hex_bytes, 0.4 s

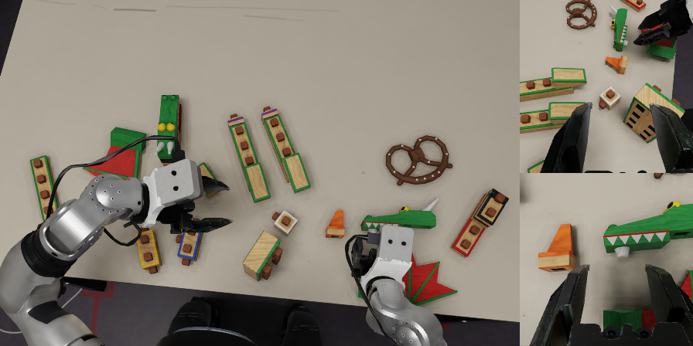R 195 854 144, 9 72 69, 99 1 -15, 45. L -52 703 174, 84 54 10, 15 -4 -99, 45. Camera 919, 0 95 30, 100 0 0

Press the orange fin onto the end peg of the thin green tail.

71B5CA8718E182473072F8A27B18315A06915BD703
